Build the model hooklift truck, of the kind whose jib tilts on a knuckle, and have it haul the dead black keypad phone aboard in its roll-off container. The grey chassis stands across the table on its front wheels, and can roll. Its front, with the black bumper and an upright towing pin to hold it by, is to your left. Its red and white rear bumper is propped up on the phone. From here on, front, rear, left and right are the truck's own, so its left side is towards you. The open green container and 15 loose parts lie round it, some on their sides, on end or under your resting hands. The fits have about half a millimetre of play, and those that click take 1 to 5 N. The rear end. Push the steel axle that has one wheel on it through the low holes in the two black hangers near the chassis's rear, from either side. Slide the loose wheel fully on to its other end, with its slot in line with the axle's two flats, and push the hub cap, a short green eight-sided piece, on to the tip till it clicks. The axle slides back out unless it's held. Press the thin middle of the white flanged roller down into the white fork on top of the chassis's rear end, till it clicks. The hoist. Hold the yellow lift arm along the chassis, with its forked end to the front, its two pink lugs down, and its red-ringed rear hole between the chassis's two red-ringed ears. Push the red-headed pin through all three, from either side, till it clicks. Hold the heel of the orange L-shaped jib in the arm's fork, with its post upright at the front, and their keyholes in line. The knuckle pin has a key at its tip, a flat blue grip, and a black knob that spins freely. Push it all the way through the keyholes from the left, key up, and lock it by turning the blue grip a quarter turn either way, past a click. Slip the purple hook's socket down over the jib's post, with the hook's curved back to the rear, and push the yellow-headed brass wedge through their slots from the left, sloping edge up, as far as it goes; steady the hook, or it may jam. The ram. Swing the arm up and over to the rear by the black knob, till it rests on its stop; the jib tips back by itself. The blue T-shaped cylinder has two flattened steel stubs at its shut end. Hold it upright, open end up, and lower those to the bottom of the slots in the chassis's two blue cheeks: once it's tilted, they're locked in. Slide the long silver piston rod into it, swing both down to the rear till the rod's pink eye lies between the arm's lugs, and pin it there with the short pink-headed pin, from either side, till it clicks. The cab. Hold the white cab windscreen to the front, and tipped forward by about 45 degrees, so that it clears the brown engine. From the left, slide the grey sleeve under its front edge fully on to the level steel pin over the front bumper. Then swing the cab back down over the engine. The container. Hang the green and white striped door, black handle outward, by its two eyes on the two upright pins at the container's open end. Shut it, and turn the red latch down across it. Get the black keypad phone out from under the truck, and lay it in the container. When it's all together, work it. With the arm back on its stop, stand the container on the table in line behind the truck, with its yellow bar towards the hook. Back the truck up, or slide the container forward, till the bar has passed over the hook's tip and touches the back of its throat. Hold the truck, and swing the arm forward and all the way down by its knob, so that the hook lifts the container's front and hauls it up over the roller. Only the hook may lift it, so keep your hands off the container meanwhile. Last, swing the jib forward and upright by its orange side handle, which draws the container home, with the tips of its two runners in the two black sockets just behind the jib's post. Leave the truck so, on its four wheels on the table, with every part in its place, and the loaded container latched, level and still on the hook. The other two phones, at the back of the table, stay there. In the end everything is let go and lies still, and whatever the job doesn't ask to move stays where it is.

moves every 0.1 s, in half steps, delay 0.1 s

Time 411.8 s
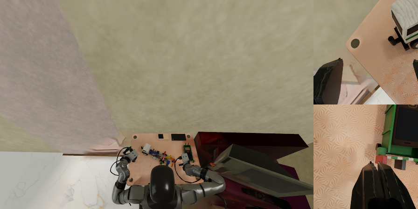C550 R564773321505585552597483518003e593707277 L461744334529556577564548440071e444742263

R503516505
R501516504
R501516504501498498500
R499514504
R499510504
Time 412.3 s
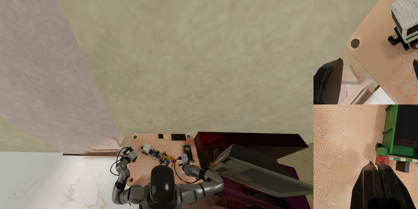C550 R565776321506585552596481519003e592709277 L461744334529556577564548440071e444742263

R499504502
R497500503
R495500503
R495500503
R497500503
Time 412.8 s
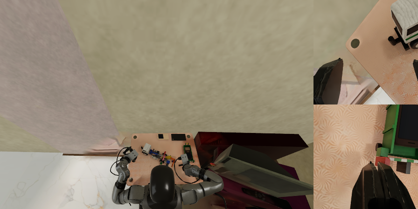C550 R565776321506585552596481519003e592710278 L461744334529556577564548440071e444742263

hold
hold
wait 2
R499500487
R499502473
R519504474
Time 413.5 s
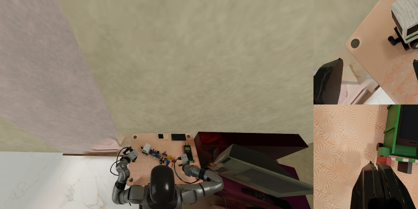C550 R565777319506585552596482519003e592708276 L461744334529556577564548440071e444742263

R540504484
R552506498
R556508507
R541508511
R524504511
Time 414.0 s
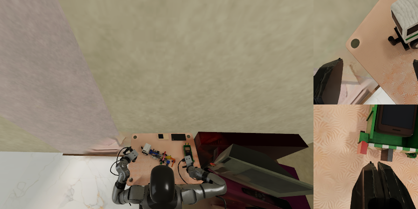C550 R574778320506585552597482519003e593706274 L461744334529556577564548440071e444742263

R510504509
R508502510
R507502506
R506502502
R499498489
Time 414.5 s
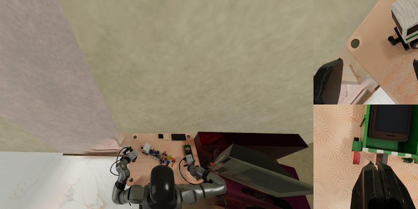C550 R575778321506585552596482519003e593706274 L461744334529556577564548440071e444742263

R496496478
R475494477
R461492483
R466496487
R469498492
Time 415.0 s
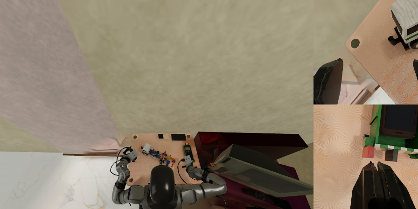C550 R569777319506584553596481519003e593707274 L461744334529556577564548440071e444742263

R474498497
R471498500
R478498498
R487500503
R494502507
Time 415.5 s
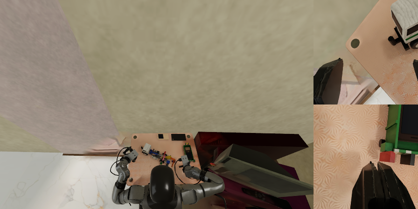C550 R565776320506585553596481520003e592709277 L461744334529556577564548440071e444742263

R499502512
R501502513
R501502513
R500502506
hold
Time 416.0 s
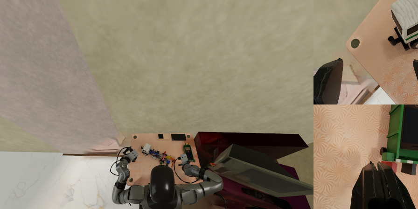C550 R565776323506585553596481520003e592710278 L461744334529556577564548440071e444742263

hold
hold
R505502495497498503500
R515502492497494503500
R522500494
R526500497
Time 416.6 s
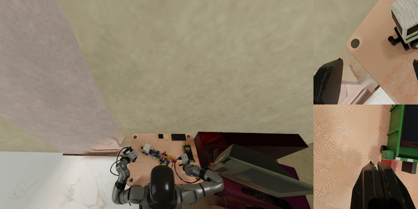C550 R566776321503586551596483522003e592708277 L461744334529556577564548440071e444742263

R527502501
R529502501
R529506501
R527510499
R525516499
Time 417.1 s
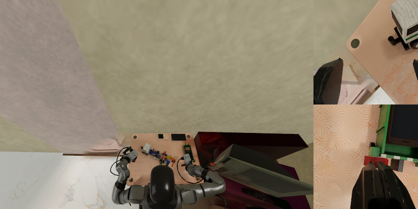C550 R571778322502586551596484522003e593706275 L461744334529556577564548440071e444742263

R523518498
R517514498
R507508498
R506490493
R506474491
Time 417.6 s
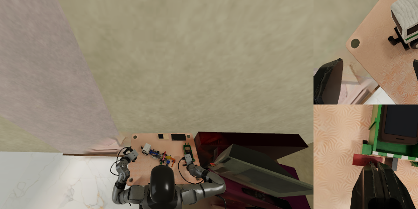C550 R573779322503585552596483522003e593705274 L461744334529556577564548440071e444742263

R501448482498498499540
R496430476500500500540
R493452479499500502540
R489480487499500502525
R495498495499500502513
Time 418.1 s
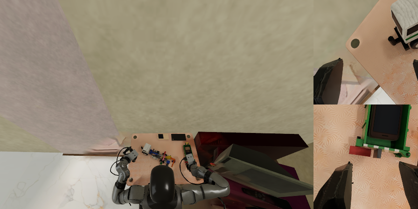C550 R573768319503585552596482523056e593697271 L461744334529556577564548440071e444742263

hold
R504500499
R505500497
R505500497
R502500499
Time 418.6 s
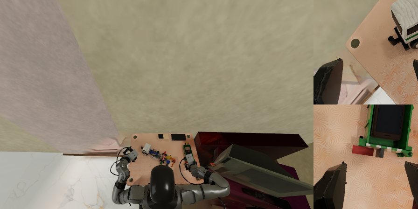C550 R573768319504585552596482522059e593697271 L461744334529556577564548440071e444742263

hold
hold
R514500526499500496520 L506516510489506501469
R527498553501500490520 L509532521479512501469
R533496561501502488511 L511540522475514500482
